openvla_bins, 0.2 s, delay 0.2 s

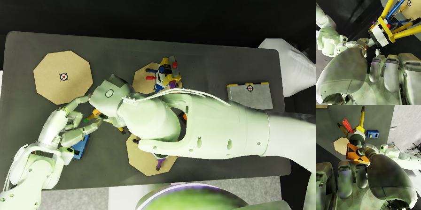R -140 8 568, -24 14 96, 52 85 0, 11, tips -46 -81 195, -45 -99 194, -29 -73 101, -9 -77 96, 11 -85 87. L -177 20 606, 86 -28 42, -37 -92 15, 42, tips -48 71 197, -47 121 197, -23 80 98, -2 81 92, 15 86 84. Camera 857, 19 -16 -97

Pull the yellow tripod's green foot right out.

128 128 128 128 128 128 0 128 128 128 128 128 128 128 128 128 128 128 128 128 128 128 125 129 127 128 128 128 120 128 128 128 128 128 128 128 128 128 128 128 128 128 128 128
